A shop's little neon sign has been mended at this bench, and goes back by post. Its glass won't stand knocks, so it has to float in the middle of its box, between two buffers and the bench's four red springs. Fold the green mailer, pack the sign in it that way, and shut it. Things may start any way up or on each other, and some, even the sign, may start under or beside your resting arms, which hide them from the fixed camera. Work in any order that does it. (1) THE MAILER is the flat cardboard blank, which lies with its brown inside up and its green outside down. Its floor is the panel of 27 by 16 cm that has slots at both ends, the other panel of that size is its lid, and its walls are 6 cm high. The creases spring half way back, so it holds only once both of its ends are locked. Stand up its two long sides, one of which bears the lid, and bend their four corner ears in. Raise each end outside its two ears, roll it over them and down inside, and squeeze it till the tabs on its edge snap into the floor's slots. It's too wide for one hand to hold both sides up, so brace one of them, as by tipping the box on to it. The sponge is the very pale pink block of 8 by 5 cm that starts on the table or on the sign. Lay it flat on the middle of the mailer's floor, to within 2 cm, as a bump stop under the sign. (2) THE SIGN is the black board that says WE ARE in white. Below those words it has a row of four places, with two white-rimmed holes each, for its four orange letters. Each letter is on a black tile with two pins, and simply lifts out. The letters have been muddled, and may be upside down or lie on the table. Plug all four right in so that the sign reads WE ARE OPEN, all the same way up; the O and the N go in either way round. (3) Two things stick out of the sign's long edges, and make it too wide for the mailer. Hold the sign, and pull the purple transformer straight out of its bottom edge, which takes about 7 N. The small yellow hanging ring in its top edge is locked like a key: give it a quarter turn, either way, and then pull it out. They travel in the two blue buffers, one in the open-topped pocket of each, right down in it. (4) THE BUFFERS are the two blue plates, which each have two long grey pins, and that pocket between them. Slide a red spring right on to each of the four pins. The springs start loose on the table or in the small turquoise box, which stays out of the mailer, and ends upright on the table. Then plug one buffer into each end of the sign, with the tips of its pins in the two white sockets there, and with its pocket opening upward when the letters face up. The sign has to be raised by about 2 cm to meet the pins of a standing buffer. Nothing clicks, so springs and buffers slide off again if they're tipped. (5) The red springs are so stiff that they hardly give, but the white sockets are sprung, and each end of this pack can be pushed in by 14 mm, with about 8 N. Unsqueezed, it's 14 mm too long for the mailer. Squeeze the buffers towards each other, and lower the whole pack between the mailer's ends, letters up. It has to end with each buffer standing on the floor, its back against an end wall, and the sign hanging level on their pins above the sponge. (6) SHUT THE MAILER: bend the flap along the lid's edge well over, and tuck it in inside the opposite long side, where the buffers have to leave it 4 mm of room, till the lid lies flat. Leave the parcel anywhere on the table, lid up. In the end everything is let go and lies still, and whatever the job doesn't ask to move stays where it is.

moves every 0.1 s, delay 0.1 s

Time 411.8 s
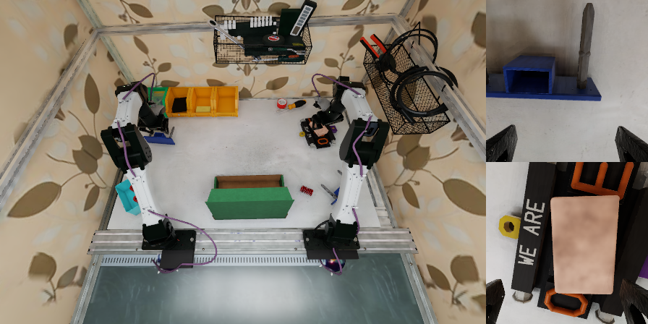C561 R588692405487598516592506539080 L401686397504600505600497492071

R505493518508499497500 L488504514503504502500
R504492517508500498500 L490504514503504502500
R504493516508500498500 L491503512503504502500
R504495514507500498500 L492503511502503502500
R504496514507500498500 L493502510502503502500
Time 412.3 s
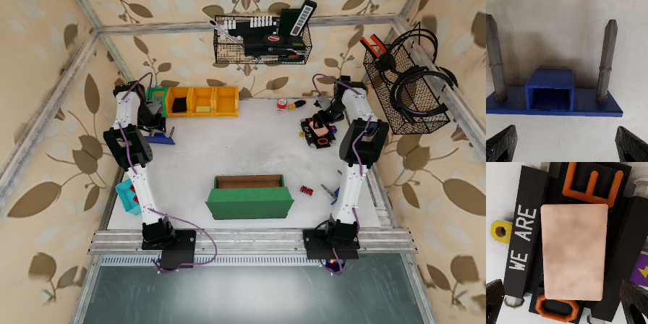C561 R589692406488598518592504540080 L397688400502600506600498491071

R503496514507500498500 L493502510503503502500
R503496514507501498500 L494503508502503501500
R503496514506501498500 L494502508503503501500
R504496513506501498500 L495501508503502501500
R503496513506501498500 L497501506502502501500
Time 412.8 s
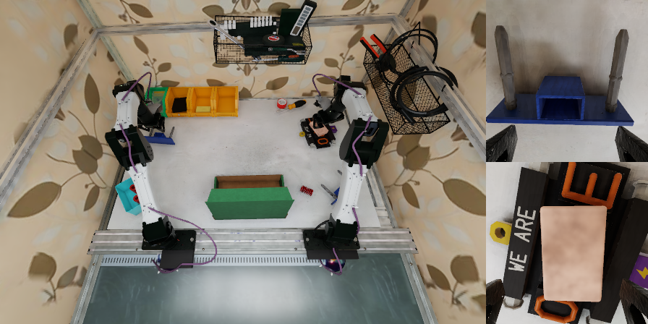C561 R589692407488598518592504540080 L395689402501600507599499490071

R503496513506501498500 L499500506502502501500
R503496513506501498500 L499500506502502501500
R503496513506501498500 L500500505502502501500
R503496513506501498500 L500499505502502501500
R503496512506501498500 L500499506503502501500
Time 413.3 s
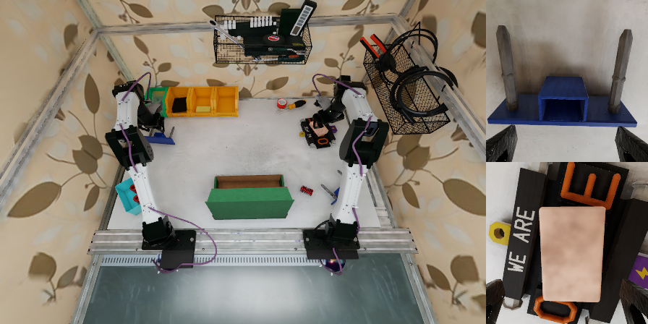C561 R590692407488597519592503540080 L394690402501600506600499490071

R502496510505500499500 L500499506503502501500
R501497506503500500500 L500499506503502501500
R500498503 L500499506503502501500
R500498503 L500499506503502501500
R500498503 L500499506503502501500
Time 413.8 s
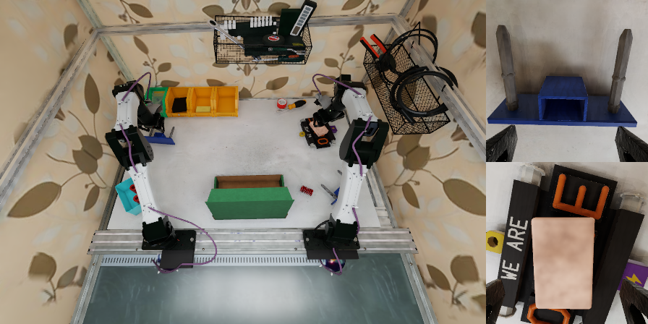C561 R590692409489597522592501540080 L394690402501600506599499490071

R500498503 L500500505502502501500
R500498502 L500499503
R500499502 L501498502
R500499502 L501498502
R500499502 L501498501
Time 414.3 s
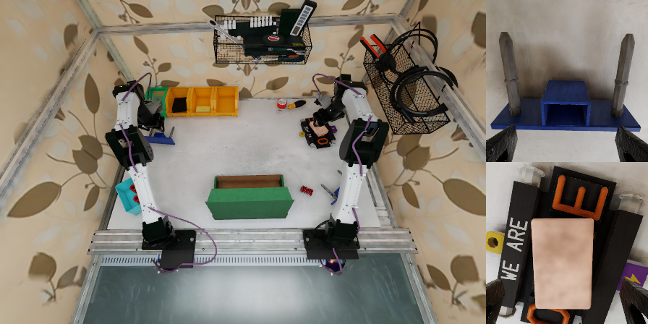C561 R590691410490597523592501540080 L394690403501600508599500488071

R500499502 L501498501
L501498501
L501498501
L501498501
L501498501
L501498501
R498508501 L501507502
R498515502 L500514503
R497521501 L500519503
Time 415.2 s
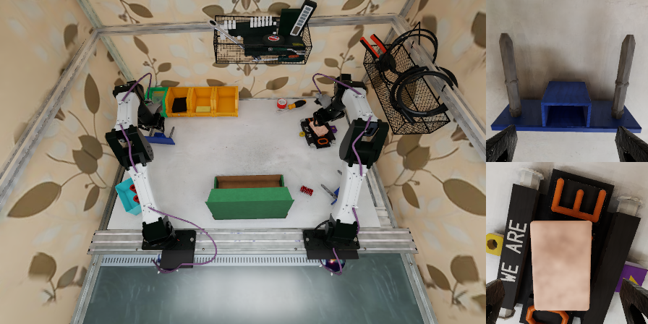C561 R590691411490597524592500540080 L394691403501600507599500488071

R496525498 L499515504
R495522495 L499507506
R495519496 L499504506503500500500
R495517496 L499501506503500500500
R495518495 L500504503
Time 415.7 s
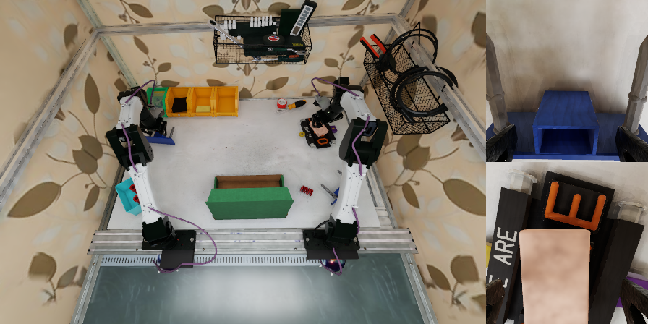C561 R591696412490596525592499540080 L394698404501600507599500488071

R495519495 L501507501
R495520494497500501500 L501508501
R495520494497500501500 L501505503
R495518493497500501500 L500501504
R495514494497500501500 L500500502
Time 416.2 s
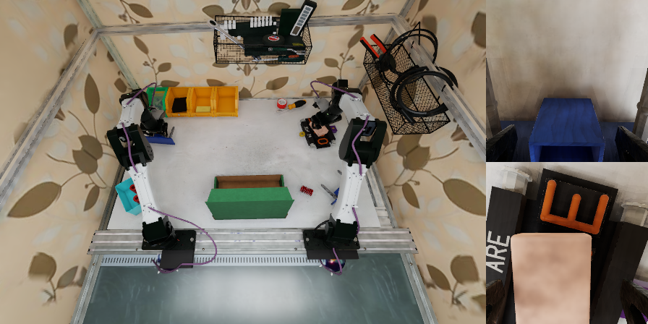C561 R591699412490596526592499540080 L394701404501600507599500488071

R495511494497500501500 L501499501
R495510493497500501500 L501498501
R495509493497500501500 L501497501
R496509493497500501500 L501496501
R496509493497500501500 L501496501
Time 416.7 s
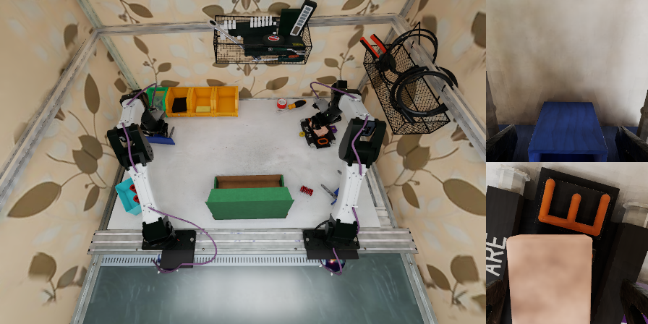C561 R591700413490596526592499540080 L394702404501600507599500488071

R495509492497500501500 L501496501
R495509492497500501500 L501496501
R495509492496500501500 L501496501
R495509492496500501500 L501497501
R495508492496500501500 L501497501
R496508492497500501500 L501497501
R496507492497500501500 L501497501
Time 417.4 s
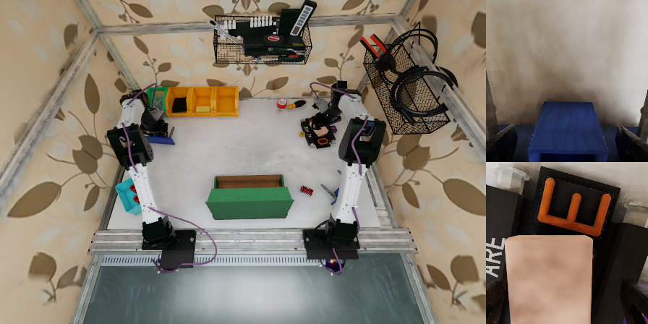C561 R591700413490596526592499540080 L394702404501600507599500488071

R496507492497500501500 L501497501
R495507492497500501500 L501497501
R495507492497500501500 L501497501
R495507492497500501500 L501497501
R495507492497500501500 L501497501
R495507492497500501500 L501497501
R496505493 L501497501
R497502496 L501497500
R498498499 L501497500
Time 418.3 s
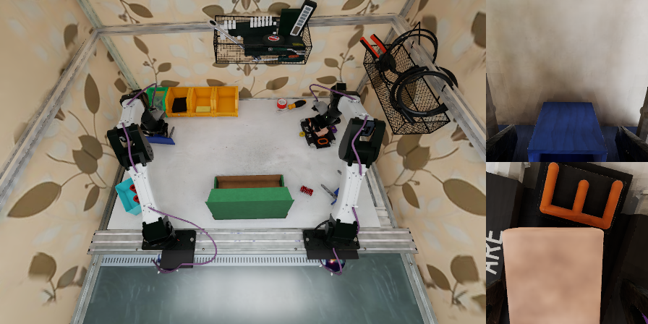C561 R590703411490597524592500540080 L394702404501600507599500488071

R498498499 L500497500
R498498499 L500497500
R498498499 L500497500
R498497500 L500497500
R498497500 L500497500
R498497500 L500497500
R498497500 L500497500
R498497500 L500497500
R498497500 L500497500
R498497500 L500497500
R498497500500500500495 L500497500501500501495
R498498500500500500495 L500498500501500501495
R498498500500500500490 L500498500501500501490
R499498500500500500490 L500499501501500501490
R499498500500500500490 L500500501500500500490
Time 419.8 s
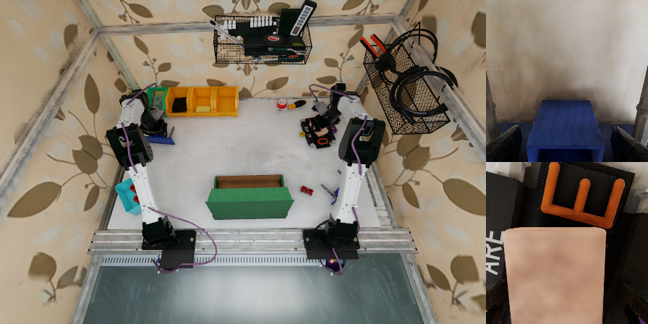C561 R590703411490597523592500539071 L394701404501600508599500488062

R499498500500500500490 L500500501500500500490
R499498500500500500490 L500500501500500500490
R499497500500500500490 L500500501500500500490
R499498500500499500490 L500500501500500500490
R499498500500499500490 L500500501500500500490
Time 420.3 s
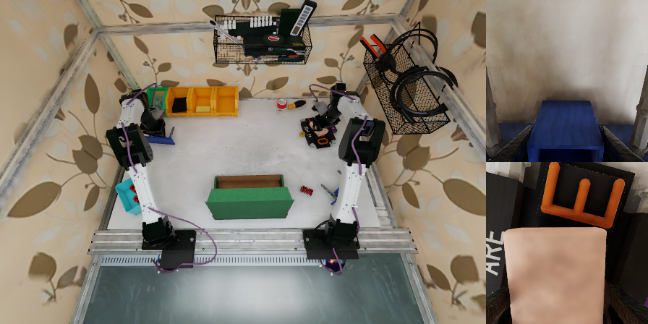C561 R590703411490597523592501539054 L394701404501600508599500488045

R499498500500499500490 L500500501500500500490
R499498500500499500490 L500500501500500500495
R500497500500499500490 L500500501500500500495
R500498500500499500490 L500500501500500500495
R500498500500499500495 L500500501500500500505
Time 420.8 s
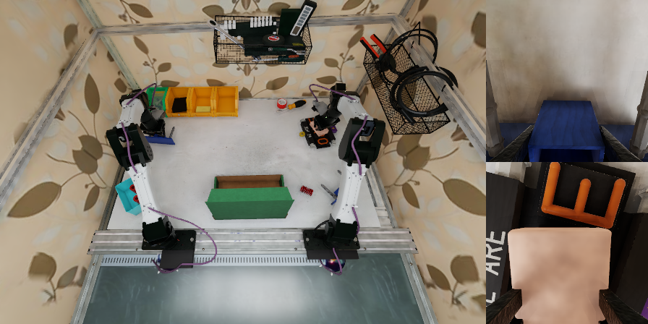C561 R590703411490597523592501539041 L394701404501600508599500488044

R500498500500499500495
R500498500500499500495
R500498500500500500505 L500502499
R500497500 L500503498
R500497500 L500503499
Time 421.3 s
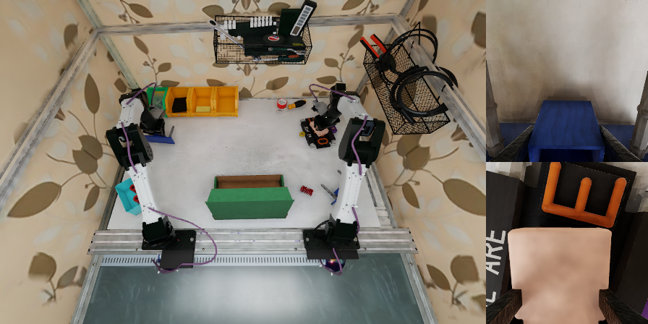C561 R590703411490597523592501539041 L394700405501600509599500488044

R500498500 L500504498
R500498500 L500504498
R500497501 L500504498
R500497501 L500504498
R500497501 L500504498
R500497501 L500504499
R500497501 L500504499
R500497501 L500504499
R500498501 L500504499
R500498502 L500504499
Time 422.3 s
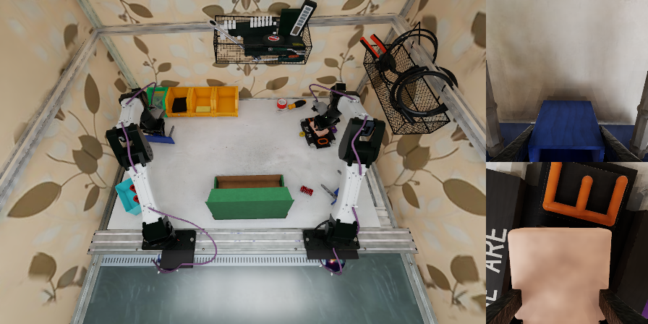C561 R590703410489597522592501539041 L394700405501600509599500488044

R495482496501497499500 L504485496500503498500
R489466491501494499500 L508467493500506496500
R476464477501486499500 L524461484503518487500
R464463465502479499500 L538461476507528480500
R456467455503473500500 L550471465510536473500
R453474452503471500500 L556473463515540470500
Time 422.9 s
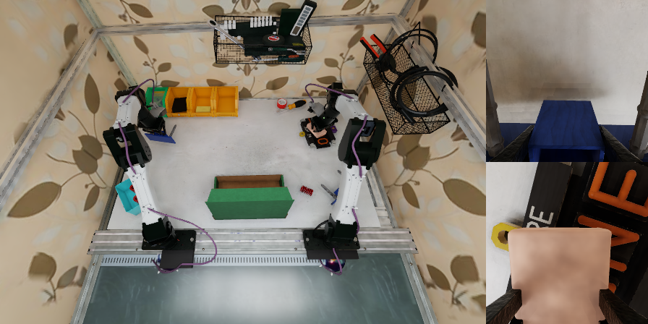C561 R583698403487598518587502549041 L400694400514599508596489474044

R454482455504470500500 L558476468522541468500
R456488457504470500500 L560481473528540467500
R456489457504470501500 L562486474533538467500
R456488457505470501500 L563487475537536466500
R456487457505470501500 L564488475541533466500
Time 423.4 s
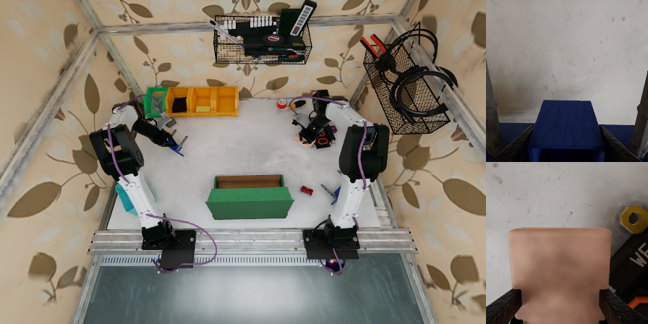C561 R564692384482598511566504575041 L419691383554584508565464433044

R455487455505470501500 L564488477545530465500
R455488455504470502500 L564493475548526465500
R456490454503470502500 L565496475550523465500
R457491453502471502500 L548505488541515473500
R457493450501471502500 L532511502531509482500
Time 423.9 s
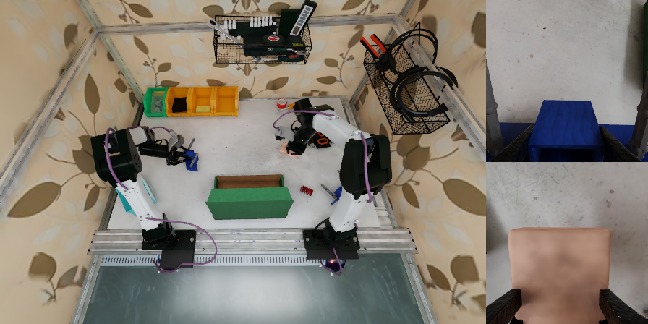C561 R546688368478597507534502594041 L440696369584552513529478407044

R458495448501471501500 L515509512522504489500
R458496447500471501500 L508512510513502492500
R459498447500472501500 L507510501505501493500
R460500447499472501500 L507504498502500493500
R462503445498473501500 L507501496501500493500
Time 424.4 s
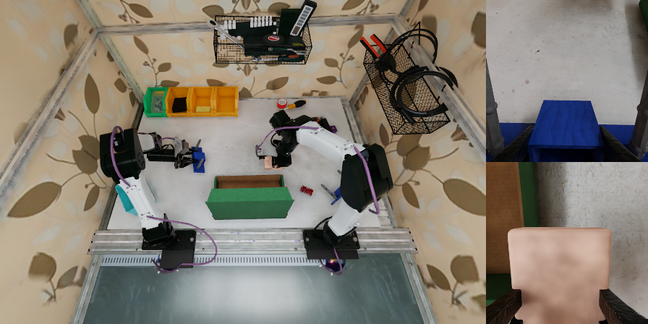C561 R527686351475597500499499600041 L444700372589542518521498402044

R462503446498473501500 L507500495500500493500
R463503446498473501500 L508500494499500493500
R462502447499473501500 L508500493498500493500
R467510453498475501500 L508500493498500493500
R471518460498478501500 L508500493498500493500
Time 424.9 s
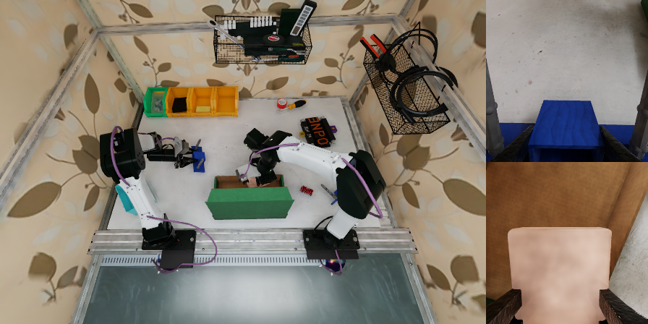C561 R509686331476597491464499593041 L444700372589542519521500402044

R481541476498486501500 L508500493498500493500
R489562487498491500500 L508500493498500493500
R496565496499496499500 L508500493498500493500
R497557501 L508500493498500493500
R494535505501498503500 L507500494498500494500
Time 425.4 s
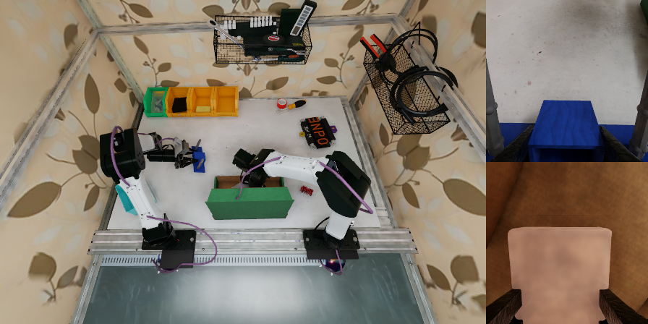C561 R504701321481597484451504587041 L445700372589541519521499402044

R494521505502498504500 L505500497499500495500
R498514503501498503500 L502500499
R501512499
R504512498
R505511497
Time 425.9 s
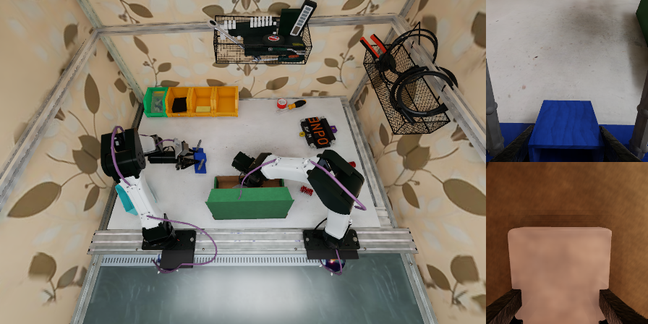C561 R501705323477596487450500587042 L446700371591537519521497402044

R506511497
R506511496
R506511496
R506511496
R506511496
R506511496
R506510495
R503506497
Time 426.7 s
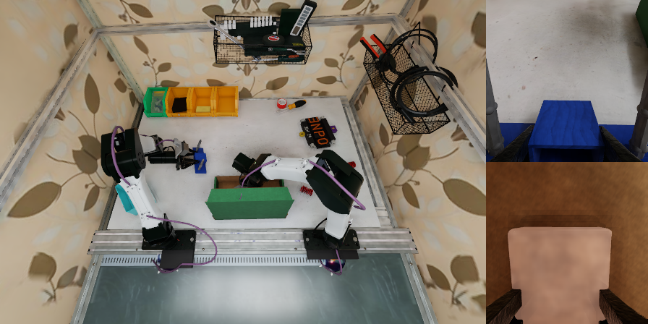C561 R502707323478596486449501586041 L446700371591537519521497402044

R501502499
hold
hold
hold
hold
R500500500500501500529 L500499500499500500514
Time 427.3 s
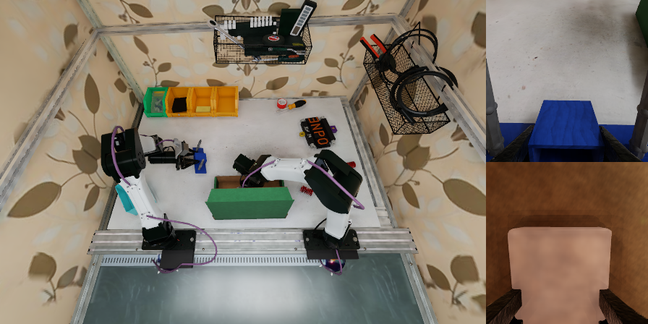C561 R503708322478596485448501586041 L446700371591537519521497402044

R501500500500501500529 L500500500499500500511
R501500500500501500522 L500500500499500501509
hold
hold
hold
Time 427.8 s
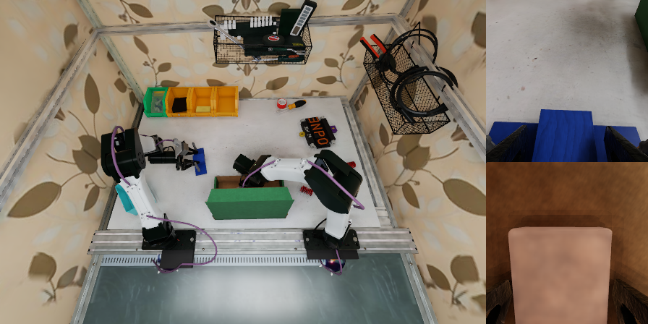C561 R503708322478596485448501586070 L446700371591536519521497402055

R502476502 L489480498499499502500
R505452504 L479459495498498502500
R526441507500511494500 L462457485486491510500
R544433511502521490500 L446460477476484519500
R570442511502532483500 L438472465466477525500
R590456510501540476500 L437484458458473527500
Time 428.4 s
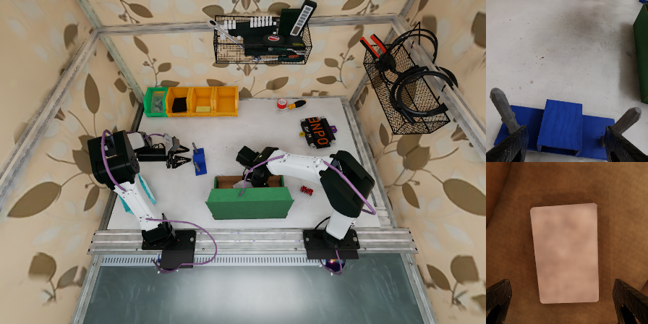C561 R508696324479597487457503590070 L436689368587543523531488406055

R601472508499544471500 L439494455454468527500
R608483505497546468500 L439500453453464526500
R612492502495546466500 L438500453455460526495
R612495502494545466500 L437498453457458527495
R611495501494543466500 L436497453460455527490
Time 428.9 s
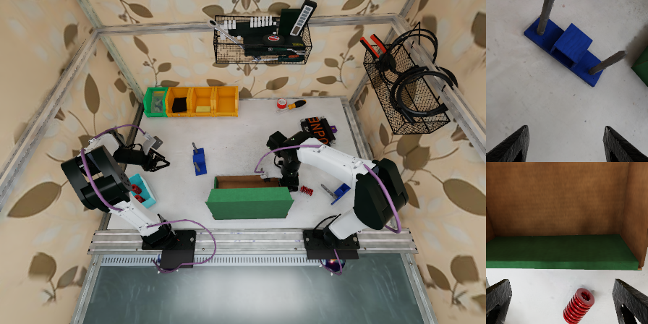C561 R542688329500599489511511599070 L415683356561575524569465437052

R610495500493541466500 L435495455463453528493
R608494499491538467500 L433494457467451529500
R607494498489536467500 L431492459471449530500
R599501498487532470500 L431493460473448532500
R590504502488527472500 L430492460475447533500
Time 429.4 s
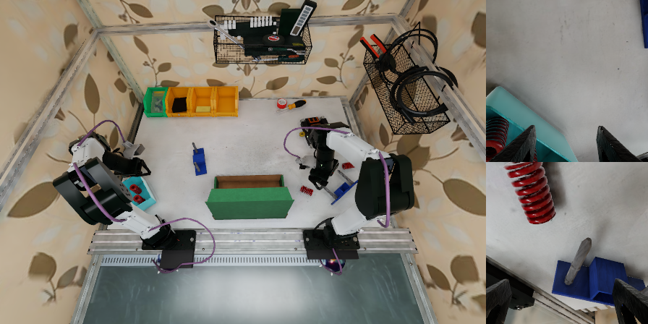C561 R580690331520594471565509575070 L396683342529595513596472495044

R561498504492516479500 L444504472482461527500
R536493504496506485500 L457515484489474521500
R517488503499500489500 L469516493495486515500
R510486503500498492500 L477517496497492512500
R509487503500498493500 L480511497498494510500
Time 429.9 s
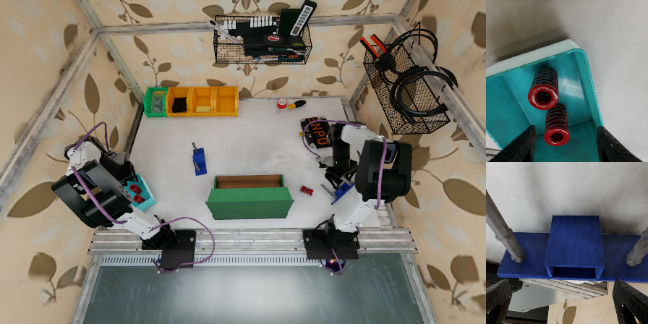C561 R597693330526587458580505559070 L385686334508600501594492532044

R508487503500498493500 L481506498498495509500
R508487503500498494500 L483503497498496508500
R508487503500498494500 L484503497498496508500
R508487503500498494500 L484502496498497508500
R508487503500498494500 L484502496498497508500
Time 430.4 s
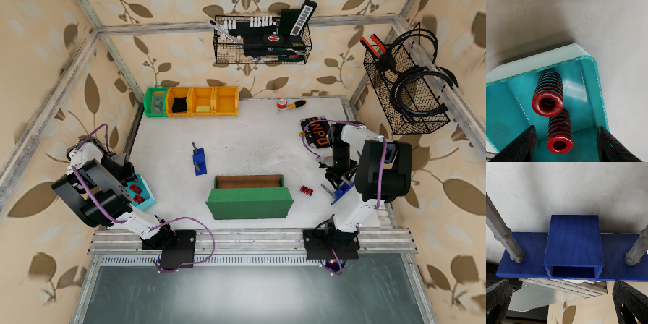C561 R597693330527587458581504559070 L384688335506600502594494534044

R508487503500498494500 L485502496497497507500
R507488502499498494500 L485502495497497507500
R505491499499499496500 L485502495497497507500
R502494497498499497500 L485502496497497507500
R501496496 L485502496498497507500
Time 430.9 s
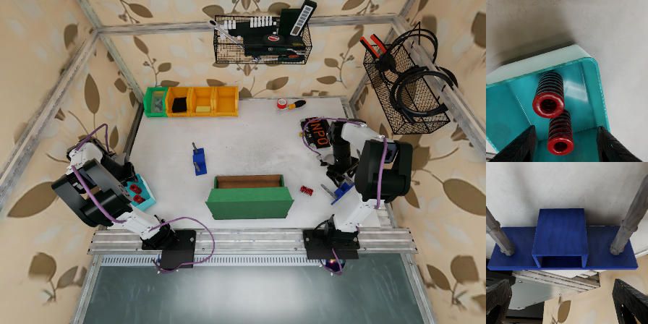C561 R599691332531586459580500560070 L384688335506600501594494534044

R501497497 L485501496498497507500
R501497497 L485501496498497507500
R501497498 L485501496498497507500
R500498498 L485501496498497507500
R500498498 L485501496498497507500
R500498498 L485501496498497507500
R500498498 L487501496498497507500
R500498498 L490501497498498505500
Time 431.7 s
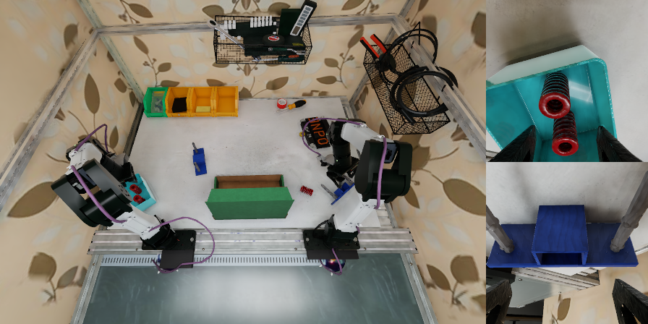C561 R599690332532585458580500561070 L382688335504600501594496535044

R500498498 L495501498499499503500
R500498499 L498501498
L498501499
L499501499
hold
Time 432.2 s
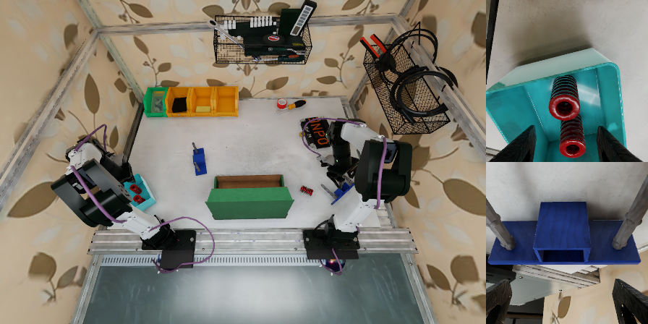C561 R599690331532585458579500561070 L381688334501600500593499536044

L499501498
L499501498
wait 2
R501511498 L503509493499498501500
R502520497 L505516489499497501500
R503525496499499499500 L506519487499496501500
R503529495 L502513494501497502500
R504529496 L497506501503498504500
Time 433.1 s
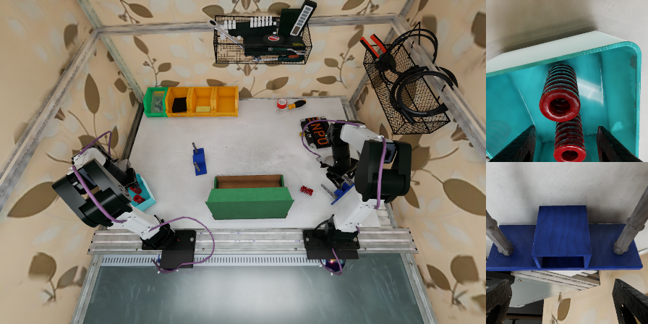C561 R599692331533585458579499561070 L383695330503600496592498538044

R504528496 L495503505504499504500
R504526496 L496502504503499503500
R502521496 L497500503503499503500
R502516497 L498501503502500502500
R502513496 L498504502
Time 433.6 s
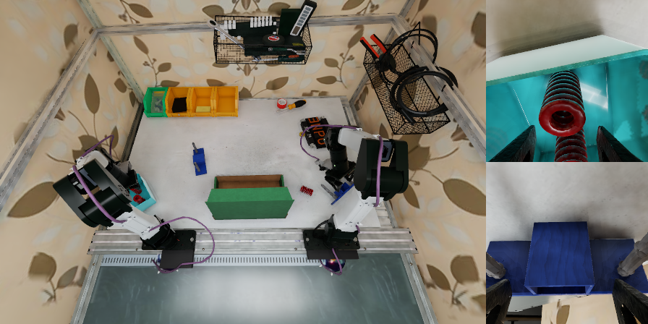C561 R600697331534585459579498561070 L383697330501600498592500539044

R502512495 L498505502
R501512494 L499507501
R501512494 L499506501
R501512494 L499504501
R501512494 L499502501
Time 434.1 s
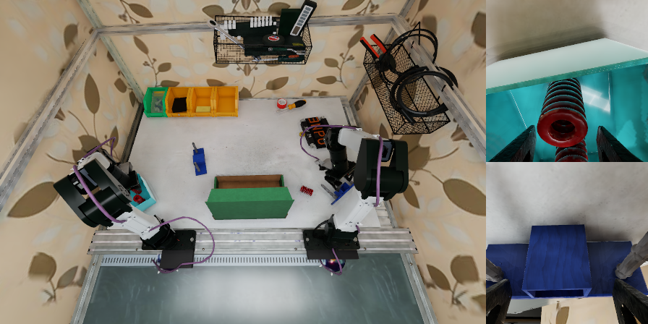C561 R600698331534585460579497561070 L383699331500600499592500539044

R501512494
R501510494
R501506497
R502502499
hold
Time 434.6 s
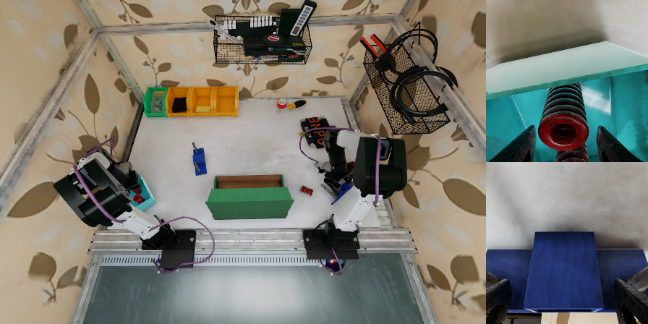C561 R600701330534584457579499562070 L382699331500600500592500539044

hold
hold
hold
hold
hold
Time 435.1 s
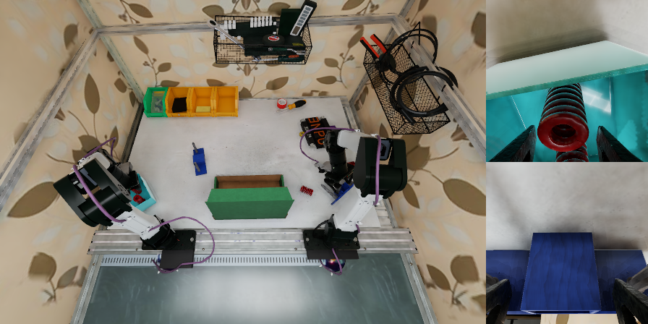C561 R600701330534584458579500562070 L382700331500600499592500539044

R500499500500500500460 L500500500500500500460
R500499501501500500460 L500500500500500500460
R500499500501500500460 L500500500500500500472
R500499500501500500460 L501500500500500500472
R499499500501500500460 L500500500500500500472
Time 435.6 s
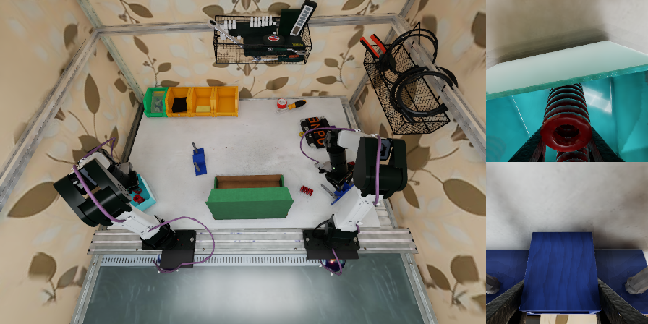C561 R600701330534584457579500562044 L382700331500600499592500539029

R499499500501500500460
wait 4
R498479502501500502490 L501477500
R496459504502500505490 L501453500
R484454516505499518490 L505434502501503500490
R473454528509498531490 L508421506502507502490
R462466534512495543490 L526434509502520501490
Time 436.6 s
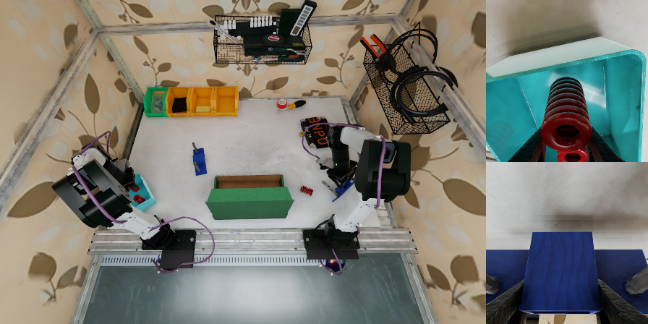C561 R599694333529587461578501563044 L381691332500600499592500539029

R453478534513492549490 L545452510499533499490
R448485535516489552490 L561470513496546498490
R445488540521487553490 L565477517497553499490
R445490545526486552490 L562476520499555500490
R446492551531485551490 L559474523502556501490
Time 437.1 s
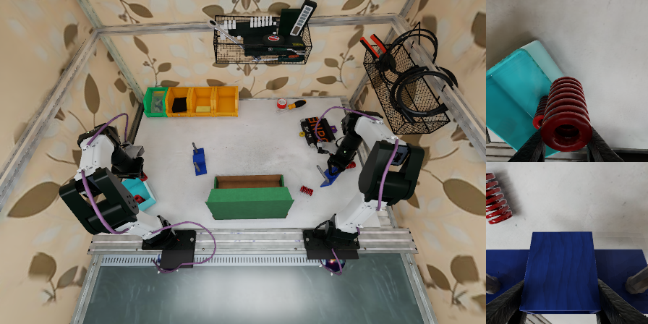C561 R587688344485596478565527571044 L398679337500600497600500497029

R447496556536485549490 L558473523503556501490
R448499557540485548490 L558474523503556500490
R448504555542485546490 L559476522502556500490
R449506554544485545490 L559477522501556500490
R455514551541488539490 L559481522499556500490
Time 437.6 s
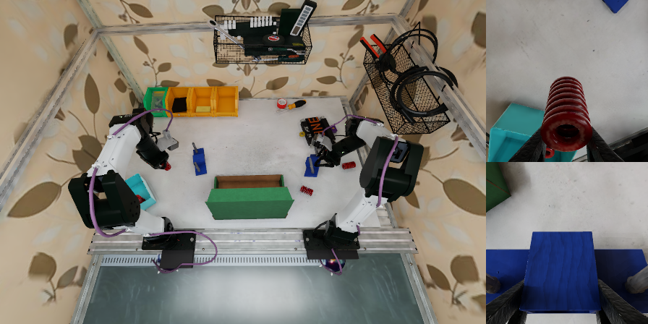C561 R572692358442581503538524589044 L420673347498600500575502434029

R462521547538490534490 L559482521498557500490
R473523537529494525490 L558482521499557500490
R482522530522497518490 L559481520499557500490
R487508524516498513490 L541497513499542500490
R491503516509499508490 L523512507499526500490
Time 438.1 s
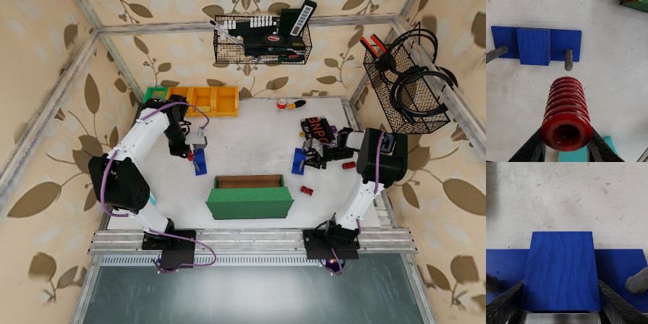C561 R564704368421559519526504596044 L443669357498600501518501402029

R492499510505499506490 L507519499499513500490
R493498506502499506490 L501519499500506500490
R493498505502499506490 L502510502502504499490
R493498505502500506490 L503503504503503499490
R493498505502500506490 L503498504502503499490
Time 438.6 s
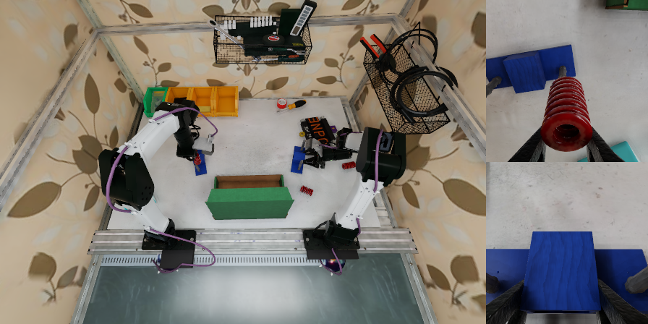C561 R563705370421557521526500597044 L446676356497600498503498400029

R493498505502500506490 L502497502502503499490
R493498505501499506490 L502497500
R493498505501499506490 L502497500
R493498505501499506490 L502496499
R493498506501499505490 L501496499
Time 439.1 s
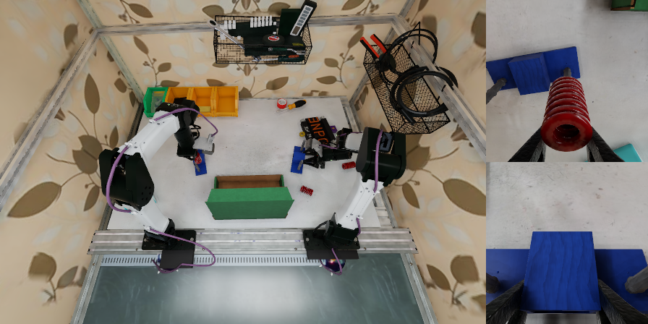C561 R563705370420556521526500597044 L446676357498600499502499400029

R493498506501499505490 L501496499
R493498506502499505490 L501496499
R493498506501500505490 L501496499
R493498506501500505490 L502496499
R493498506502499505490 L501496499
R493498505502499505514 L501503499500503499490
R493498505501499505512 L500509500500504499490
R499484504501500505512 L499514500500505499490
